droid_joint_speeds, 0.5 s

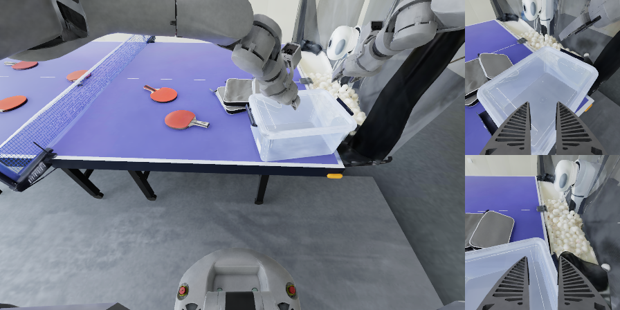R joints 65 -63 -122 -89 125 -31 -37, 743 -404 303, 68 -14 -72, -16 -99 5, 58. L joints -52 21 105 -97 -126 27 37, 613 -172 281, 53 -44 -72, -65 -76 0, 50. Base. Head 0 48. Camera 48 25 651, 66 0 -75, 0 -100 0

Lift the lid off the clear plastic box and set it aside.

[0.31, -0.08, -0.05, -0.19, -1.32, -0.80, 1.12, 0.58, -0.11, -0.54, 0.13, 0.36, 0.88, 0.42, -0.73, 0.63, 0.000, 0.000, 0.000, 0.00, 0.00]
